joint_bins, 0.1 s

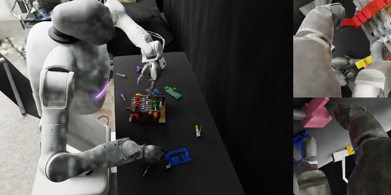R joints 0 -54 63 98 -110 -16 -25, 390 -258 20, 32 41 -85, -79 61 -1, 36, tips -48 -73 198, -45 -117 199, -24 -78 97, -5 -82 91, 16 -87 80. L joints 85 -44 -6 93 -71 38 1, 345 74 191, -66 -20 -72, 73 -42 -55, 47, tips -50 67 199, -48 124 199, -25 77 99, -5 79 94, 14 83 85. Camera 259 -829 1058, 8 68 -73, 99 -12 0

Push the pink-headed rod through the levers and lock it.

128 129 128 128 127 128 128 105 128 128 128 128 128 128 128 128 128 128 128 128 128 128 128 128 128 128 128 128 128 128 134 128 128 128 128 128 128 128 128 128 128 128 128 128 128 128
